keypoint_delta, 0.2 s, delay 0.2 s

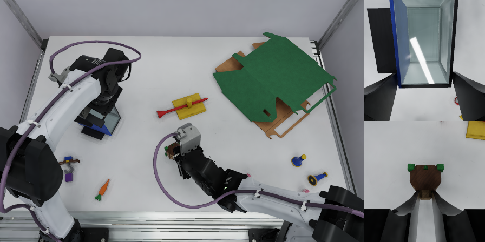R -4 771 234, -49 54 68, 84 10 53, 20. L -241 733 371, -48 86 19, 37 0 93, 77. Camera 860, 0 91 42, 100 0 0

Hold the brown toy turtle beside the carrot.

R518476510543543491513546459 L504487503484496468510497546
